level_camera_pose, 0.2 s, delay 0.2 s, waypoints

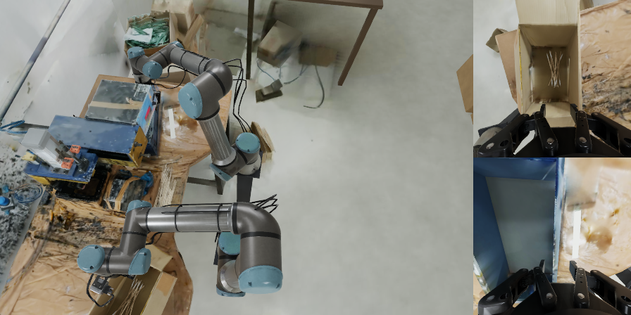R -455 1297 943, 2 94 -34, 100 1 9, 56. L -419 1207 127, 0 100 0, -92 0 39, 54. Camera 1449, 0 89 45, 100 0 0
R386824486502594466600501509056 L395802282500600500408500539054

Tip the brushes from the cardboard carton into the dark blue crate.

R386824486503594465600501509056 L378804289500600500408500540055
